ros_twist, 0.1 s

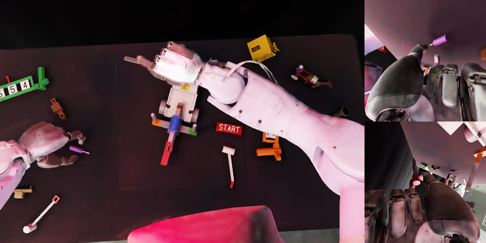R 563 79 170, 49 59 -64, -47 -44 -76, 15, tips -48 -77 196, -45 -100 196, -28 -75 101, -8 -76 93, 11 -84 84. L 381 308 44, -11 -32 -94, 92 -40 3, 31, tips -49 75 196, -47 115 195, -28 79 97, -7 80 91, 12 87 82. Camera 240 24 946, 20 -2 -98, -11 -99 0

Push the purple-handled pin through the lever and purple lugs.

right_twist: {linear: {x: 0.000, y: 0.000, z: 0.000}, angular: {x: 0.00, y: 0.00, z: 0.00}}
right_gripper: {position: 0.000}
right_thumb: {thumb_x: 0.000, thumb_y: 0.000, thumb_z: 0.000}
right_index: {index_x: 0.000, index_y: 0.000, index_z: 0.000}
right_middle: {middle_x: 0.000, middle_y: 0.000, middle_z: 0.000}
right_ring: {ring_x: 0.000, ring_y: 0.000, ring_z: 0.000}
right_little: {little_x: 0.000, little_y: 0.000, little_z: 0.000}
left_twist: {linear: {x: 0.005, y: 0.005, z: -0.016}, angular: {x: 0.00, y: 0.00, z: 0.00}}
left_gripper: {position: 0.034}
left_thumb: {thumb_x: 0.000, thumb_y: 0.000, thumb_z: 0.000}
left_index: {index_x: 0.000, index_y: 0.000, index_z: 0.000}
left_middle: {middle_x: 0.000, middle_y: 0.000, middle_z: 0.000}
left_ring: {ring_x: 0.000, ring_y: 0.000, ring_z: 0.000}
left_little: {little_x: 0.000, little_y: 0.000, little_z: 0.000}
